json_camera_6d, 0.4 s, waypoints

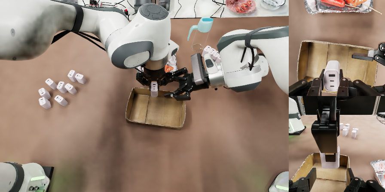R 92 -32 718, -87 21 44, 3 -89 46, 64. L 41 -36 706, 6 47 88, 100 0 -6, 29. Camera 782, -5 -46 -89
{"right": {"position": [0.092, -0.032, 0.718], "rotation": [-0.486, -0.417, -0.768, 0.026, -0.885, 0.464], "gripper": 0.064}, "left": {"position": [0.041, -0.036, 0.706], "rotation": [0.027, -0.884, 0.467, 0.998, -0.003, -0.063], "gripper": 0.029}}

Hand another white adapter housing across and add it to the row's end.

{"right": {"position": [0.092, -0.032, 0.715], "rotation": [-0.482, -0.413, -0.772, 0.022, -0.887, 0.461], "gripper": 0.064}, "left": {"position": [0.041, -0.036, 0.705], "rotation": [0.030, -0.884, 0.467, 0.998, -0.001, -0.065], "gripper": 0.000}}
